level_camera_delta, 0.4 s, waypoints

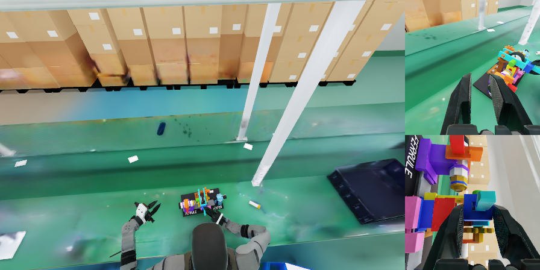R 2 1025 323, -83 -6 55, 2 -100 -8, 30. L -249 895 310, 59 23 78, 80 0 -60, 20. Camera 1129, -1 75 66, 100 1 0

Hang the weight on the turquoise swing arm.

R500503499500500500470 L499500500500500500499
